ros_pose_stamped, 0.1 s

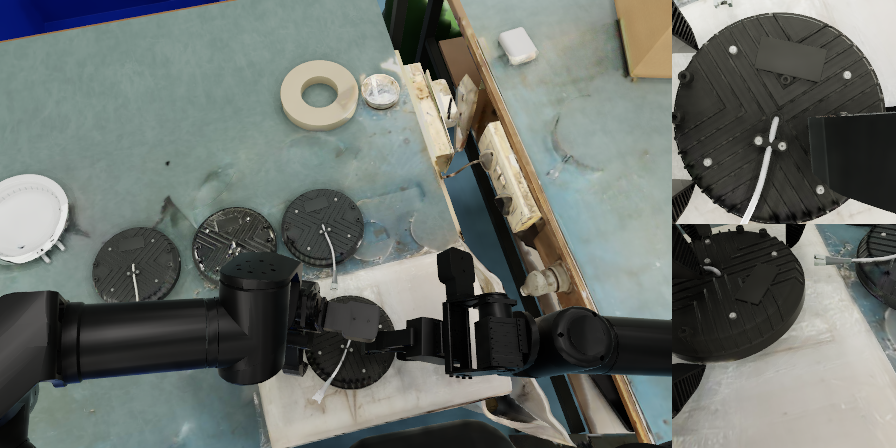R 253 -46 38, 15 55 -82, -24 -79 -57, 66. L 309 66 6, -5 -8 -100, -92 39 1, 94. Camera 155 54 889, 36 -9 -93, -23 -97 0
right_pose: {position: {x: 0.2528, y: -0.0456, z: 0.0378}, orientation: {x: -0.945, y: 0.138, z: -0.037, w: 0.294}}
right_gripper: {position: 0.0657}
left_pose: {position: {x: 0.3087, y: 0.0663, z: 0.0056}, orientation: {x: 0.550, y: -0.834, z: 0.022, w: 0.043}}
left_gripper: {position: 0.0944}

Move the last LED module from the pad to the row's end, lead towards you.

right_pose: {position: {x: 0.2606, y: -0.0537, z: 0.0439}, orientation: {x: -0.943, y: 0.124, z: -0.039, w: 0.305}}
right_gripper: {position: 0.0620}
left_pose: {position: {x: 0.2959, y: 0.0469, z: 0.0096}, orientation: {x: 0.585, y: -0.809, z: 0.036, w: 0.048}}
